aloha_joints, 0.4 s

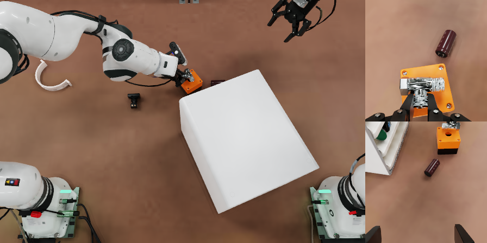R joints 4 26 4 -96 30 103 -127, 576 -322 207, -32 48 -82, 84 55 0, 89. L joints -4 36 -35 -121 64 179 -27, 460 35 99, 24 -50 -83, -90 -43 -1, 20. Camera -112 18 1019, 38 2 -93, 0 -100 -2
[-0.071, 0.621, -0.607, -2.119, 1.110, 3.129, -0.466, 0.22, 0.066, 0.449, 0.066, -1.670, 0.519, 1.805, -2.218, 1.00]

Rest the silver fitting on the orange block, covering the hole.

[-0.157, 0.637, -0.511, -2.092, 1.158, 3.191, -0.531, 0.00, 0.066, 0.449, 0.066, -1.670, 0.519, 1.805, -2.218, 1.00]
